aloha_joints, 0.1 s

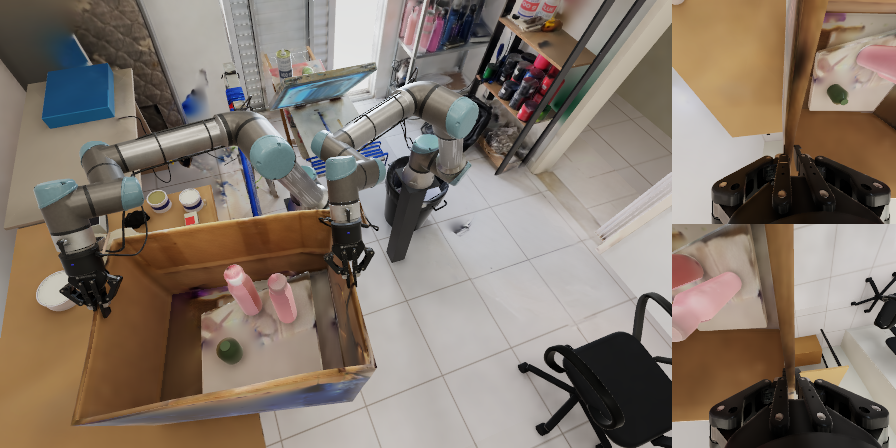R joints -154 -65 62 -115 -58 -45, -579 294 413, -65 12 -75, -19 -98 1, 13. L joints 195 -66 58 -99 -57 -61, -461 899 432, -59 9 -80, -15 -99 -1, 11. Camera -933 462 1247, 53 -19 -82, -33 -94 0
[3.410, -1.157, 1.010, -1.726, -0.992, -1.065, 0.13, -2.689, -1.128, 1.083, -2.004, -1.015, -0.787, 0.15]

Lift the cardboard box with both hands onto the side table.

[3.399, -1.102, 0.932, -1.698, -0.992, -1.067, 0.01, -2.703, -1.064, 0.993, -1.978, -1.018, -0.784, 0.00]
